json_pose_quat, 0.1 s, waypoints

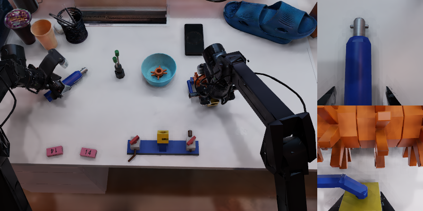R 464 -133 21, 13 3 -99, 23 -97 0, 34. L 504 366 34, 42 -40 -81, -67 -74 2, 50. Camera 17 -3 843, 46 5 -89, 5 -100 -3
{"right": {"position": [0.464, -0.133, 0.021], "rotation": [0.009, -0.991, -0.114, -0.068], "gripper": 0.034}, "left": {"position": [0.504, 0.366, 0.034], "rotation": [0.120, 0.890, -0.339, 0.280], "gripper": 0.050}}

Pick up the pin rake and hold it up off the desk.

{"right": {"position": [0.465, -0.133, 0.021], "rotation": [0.015, -0.991, -0.113, -0.070], "gripper": 0.024}, "left": {"position": [0.487, 0.354, 0.059], "rotation": [0.117, 0.889, -0.341, 0.282], "gripper": 0.052}}
